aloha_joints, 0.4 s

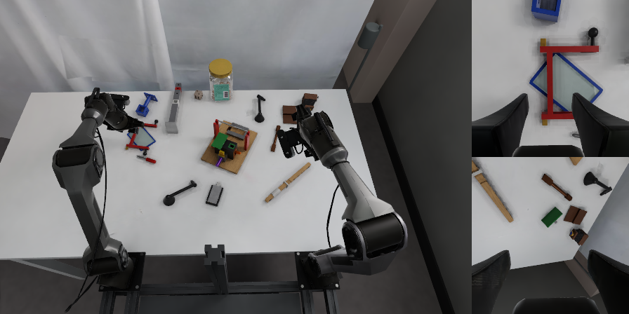R joints -1 83 -70 -19 56 -85, 353 -262 232, 50 -15 -85, 84 32 44, 87. L joints 16 127 -99 -6 55 21, 489 352 67, 25 -5 -97, -15 -99 1, 52. Camera -142 -38 951, 50 -1 -87, -1 -100 1
[0.277, 2.208, -1.730, -0.107, 0.953, 0.360, 0.52, -0.013, 1.448, -1.221, -0.325, 0.984, -1.489, 0.87]

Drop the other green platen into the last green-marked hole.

[0.281, 2.220, -1.741, -0.109, 0.953, 0.371, 0.52, 0.028, 1.614, -1.147, -0.606, 0.850, -1.538, 0.88]
